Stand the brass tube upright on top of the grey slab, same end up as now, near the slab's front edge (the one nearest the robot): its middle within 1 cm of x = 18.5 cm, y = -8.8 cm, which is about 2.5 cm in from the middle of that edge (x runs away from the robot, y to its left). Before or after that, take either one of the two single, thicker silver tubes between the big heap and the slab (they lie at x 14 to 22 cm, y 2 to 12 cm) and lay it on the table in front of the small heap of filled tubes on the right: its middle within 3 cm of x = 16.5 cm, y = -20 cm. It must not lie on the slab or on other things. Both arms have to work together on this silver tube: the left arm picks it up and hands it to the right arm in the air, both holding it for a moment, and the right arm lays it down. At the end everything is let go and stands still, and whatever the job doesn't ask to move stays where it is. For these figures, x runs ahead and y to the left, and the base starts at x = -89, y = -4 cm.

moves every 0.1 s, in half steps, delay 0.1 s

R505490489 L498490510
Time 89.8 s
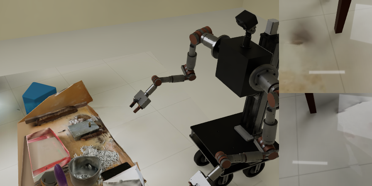C534 R483877745432566467460504592072e602834803 L570878538431566470460499592072e693834587 E500530

R511484485502500496500 L500482515500502496500
R519462465505498493500 L493460536500504494500
R524444447506498492500 L488442554500504494500
R530428428506498492494 L483426571503506493492
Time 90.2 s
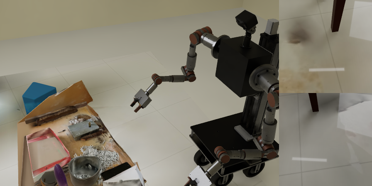C534 R485871740435569468459503591072e600835798 L569871545433568472461500592072e690834589 E500530

R533420421507496490494 L480418578504508491492
R535416417507496488494 L477412581501508492493
R534410414507496490495 L476410583501508492495
R534412414506496492494 L476414583503508493494e426490501
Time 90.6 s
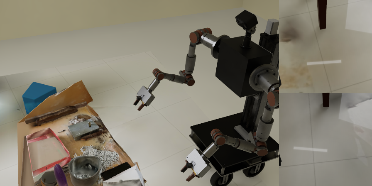C534 R493855722442576471456501590064e595833780 L565853562436574477466501594062e679834595 E500530

R534412414507496490495 L477410586503508493500e418484494
R535412413505496489494 L478410584501508492495
R532412414505496489495 L476412583501508492500
R535410413507496490495e439444422 L475410585501510492494e397460507
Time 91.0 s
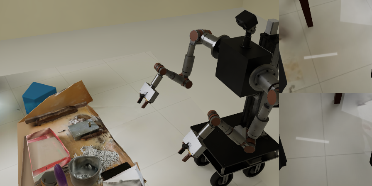C534 R499838706448581472453500588057e588826762 L561837579440578481471501596055e663831597 E500530

R535410413507496490500e436438430 L475410585501510492495e397452498
R533410416507494490494 L477410581501508492494
R535410413505494489495 L475410585503508493500
R537410412505494489494e453412426 L477410586503508493495e402426517
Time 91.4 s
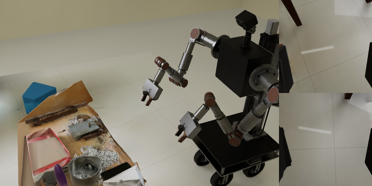C534 R508818686457587475449499586050e575810743 L556815600444582487478501598046e639819602 E500530

R539410412507494490495e451406436 L477410586501508492500e405418508
R533410416507494490495 L479420569499508491495
R537410413505494487500 L482428564502508494500
R534424425505496489495 L486450544502504496500e456448501
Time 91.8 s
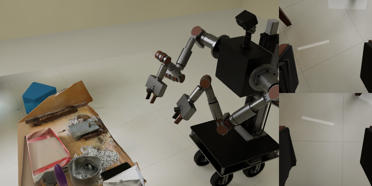C534 R515799667465591478444499583044e568791728 L551797618448585492485500599040e622804607 E500530

R530430434504496491500e474406465 L493470527502502496500e466462477
R523452455503498493500e464430487 L496486505
R511466474
R507486488 L500504494e495496476
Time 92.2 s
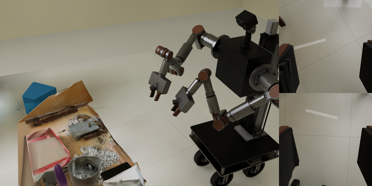C534 R521787655471593479443500582040e564773720 L550791624449586494487499599039e616797607 E500530

R504500500 L500506494e495498476
R504504502 L499504491
R504504502e495496502 L502504496
R504504502
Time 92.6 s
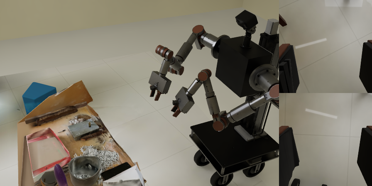C534 R521785654471593479442500582040e564771719 L550791623449586494486499599039e616796605 E500530

hold
hold
hold
hold
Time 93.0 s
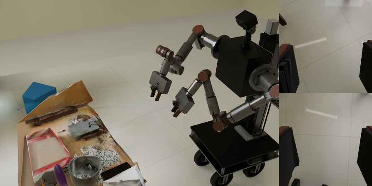C534 R522785654471593479443500582040e563771720 L550792623450586494486499599039e616797605 E500530

hold
B505499500
B510499500
B515498500
B518498500
B519498500
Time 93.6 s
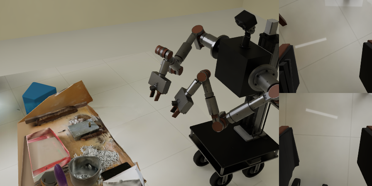C534 R520786653471593479443500582040e562771719 L548792622450586494486499599039e614797604 E500530

B519497500
B519497500
B519497500
B520497500
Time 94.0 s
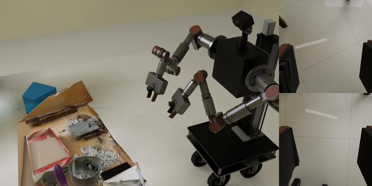C534 R515786651471593479443500582040e557771717 L544792621450586494486499599039e609797602 E500530

B520497500
B520497500
B520497500
B519497500
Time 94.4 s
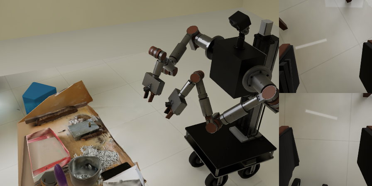C534 R510786650471593479443500582040e552771716 L539792619450586494486499599039e604797601 E500530

B519497500
B519497500
B519497500
B520497500
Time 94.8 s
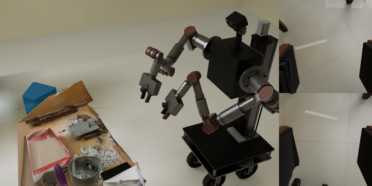C534 R506786648471593479443500582040e547771715 L534792618450586494486499599039e600797599 E500530

B520497500
B520497500
B520497500
B519497500
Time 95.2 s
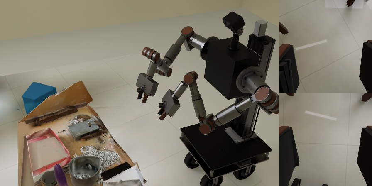C534 R501786647471593479443500582040e543771713 L530792616450586494486499599039e595797598 E500530

B519497500
B519497500
B519497500
B519497500
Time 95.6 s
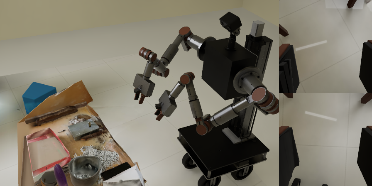C534 R497786646471593479443500582040e538771712 L525792615450586494486499599039e590797597 E500530

B520497500
B520497500
B520497500
B520497500
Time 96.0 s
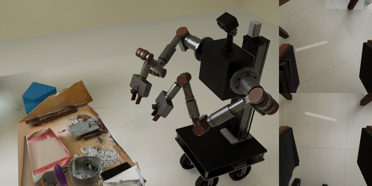C534 R491786644471593479443500582040e533771710 L519792613450586494486499599039e585797595 E500530

B519497500
B519497500
B519497500
B519497500
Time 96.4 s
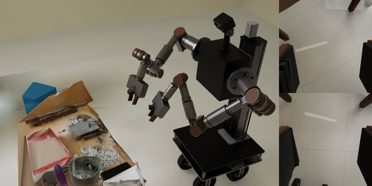C534 R486786643471593479443500582040e528771709 L515792612450586494486499599039e580797594 E500530

B519497500
B520497500
B520497500
B520497500
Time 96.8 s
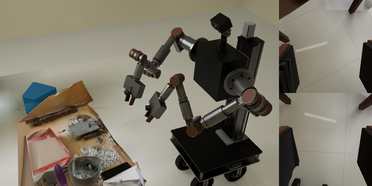C534 R481786641471593479443500582040e523771707 L510792610450586494486499599039e575797592 E500530

B520497500
B519497500
B519497500
B519497500
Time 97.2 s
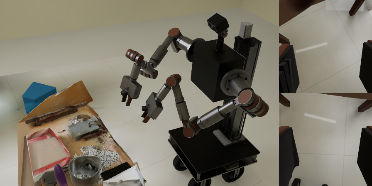C534 R477786640471593479443500582040e518771706 L505792609450586494486499599039e570797591 E500530

B519497500
B519497500
B519497500
B520497500
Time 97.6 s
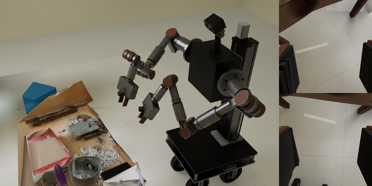C534 R472786638471593479443500582040e514771705 L501792608450586494486499599039e566797590 E500530

B520497500
B520497500
B520497500
B519497500
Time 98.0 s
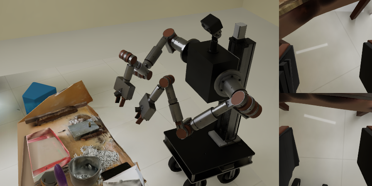C534 R467786637471593479443500582040e509771703 L495792606450586494486499599039e561797588 E500530

B519497500
B519497500
B519497500
B519498500
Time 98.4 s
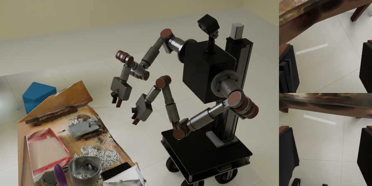C534 R462786635471593479443500582040e504771701 L490792605450586494486499599039e556797586 E500530

B520498500
B520497500
B520497500
B520497500
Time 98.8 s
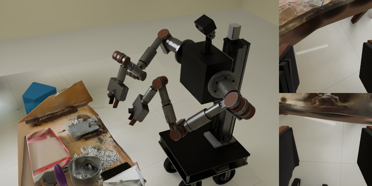C534 R457786634471593479443500582040e499771700 L486792603450586494486499599039e551797585 E500530

B519497500
B519497500
B519497500
B519497500
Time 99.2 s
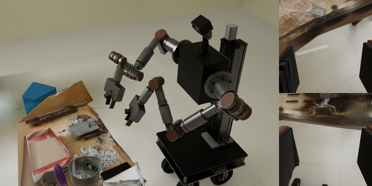C534 R452786632471593479443500582040e494771698 L481792602450586494486499599039e546797583 E500530

B519497500
B520497500
B520497500
B520497500
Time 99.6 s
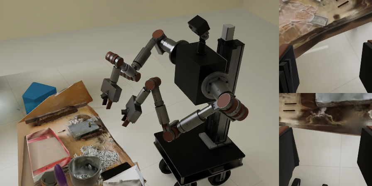C534 R448786631471593479443500582040e489771697 L476792600450586494486499599039e542797582 E500530

B520497500
B519497500
B519497500
B519497500
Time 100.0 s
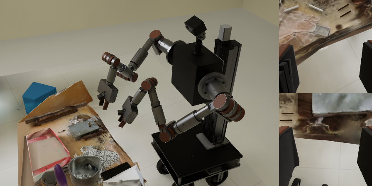C534 R443786630471593479443500582040e485771696 L472792599450586494486499599039e537797581 E500530

B519497500
B519497500
B520497500
B520497500
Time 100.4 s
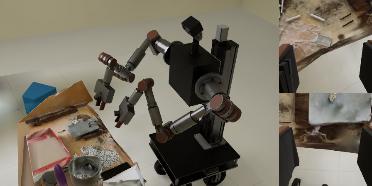C534 R438786628471593479443500582040e480771694 L466792597450586494486499599039e532797579 E500530

B520497500
B520497500
B519497500
B519497500
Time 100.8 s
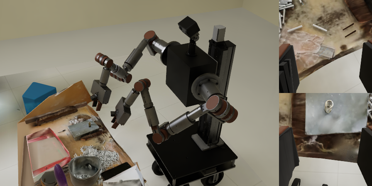C534 R433786626471593479443500582040e475771693 L461792596450586494486499599039e527797578 E500530

B519497500
B519497500
B519497500
B520497500
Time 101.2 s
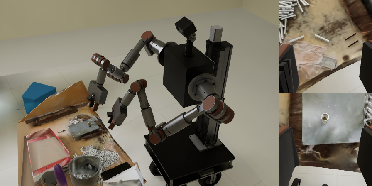C534 R428786625471593479443500582040e470771691 L457792594450586494486499599039e522797576 E500530

B520497500
B515498500
B510498500
hold
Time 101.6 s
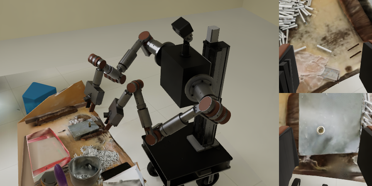C534 R424786624471593479443500582040e466771690 L452792593450586494486499599039e518797575 E500530

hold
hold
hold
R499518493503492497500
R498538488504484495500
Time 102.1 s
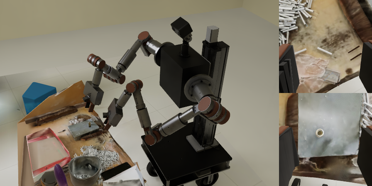C534 R423786623472594480442500581040e465772690 L451792593450586494486499599039e517797575 E500530

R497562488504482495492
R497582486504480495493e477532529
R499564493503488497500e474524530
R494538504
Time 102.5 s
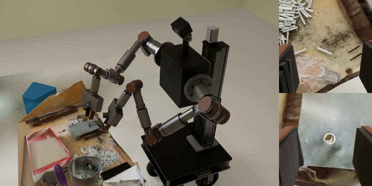C534 R423799620478595479431500573034e463775693 L451792593450586494486499599039e517797575 E500530

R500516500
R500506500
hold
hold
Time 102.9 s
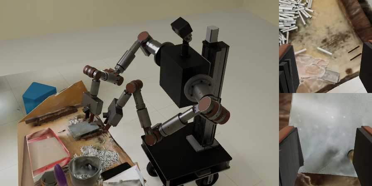C534 R422803621478595479431500573034e461778695 L451792593450586494486499599039e517797575 E500530

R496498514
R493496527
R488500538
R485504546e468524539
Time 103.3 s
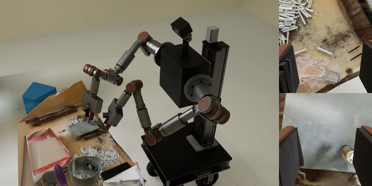C534 R421802624478595479431500573034e460779697 L451792593450586494486499599039e517797575 E500530

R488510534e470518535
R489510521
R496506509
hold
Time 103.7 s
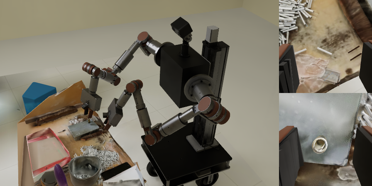C534 R419803630477595479431500573034e455782702 L451792593450586494486499599039e517797575 E500530

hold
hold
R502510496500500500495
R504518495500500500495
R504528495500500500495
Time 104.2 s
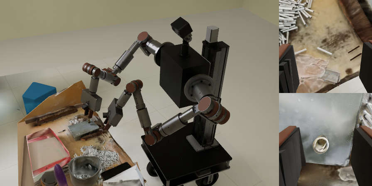C534 R419804630478595479431500573031e456783702 L451792593450586494486499599039e517797575 E500530

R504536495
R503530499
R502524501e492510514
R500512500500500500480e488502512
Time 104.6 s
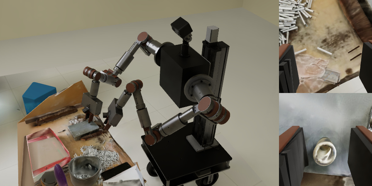C534 R420811629478595479431500573027e457786704 L451792593450586494486499599039e517797575 E500530

R499502502500500500480
R500498500500500500494
R500500500500500500495
R500500500500500500495
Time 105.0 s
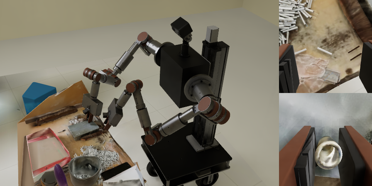C534 R420812629478595479431500573013e456787705 L451792593450586494486499599039e517797575 E500530

R500494500
R500488500
R500484500
R500486500
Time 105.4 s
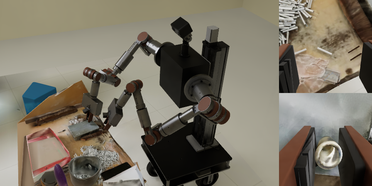C534 R420811629478595479431500573013e456786705 L451792593450586494486499599039e517797575 E500530

R498492499
hold
hold
hold
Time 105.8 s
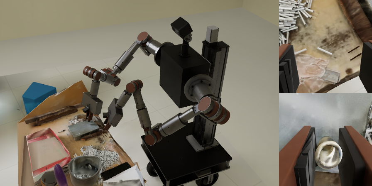C534 R420809629477595479431499573013e455785704 L451792593450586494486499599039e517797575 E500530

R513500490500500500507
R526502480
R526510480
R519516486
R511514494
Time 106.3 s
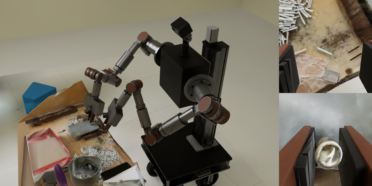C534 R424810627478595479431500573014e457785703 L451792593450586494486499599039e517797575 E500530

R503510497e489500511
R500506500500500500519e487498510
R497500503500500500519
R500500500500500500506
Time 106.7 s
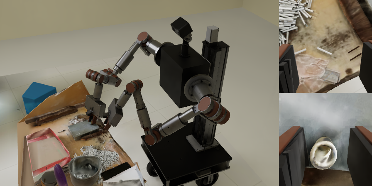C534 R425812626478595479431500572029e457785703 L451792593450586494486499599039e517797575 E500530

hold
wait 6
R500492500 L498506499507488494500
R500484500 L496512498514474488500
R497464501496500498500 L490524498525450478491e485474515
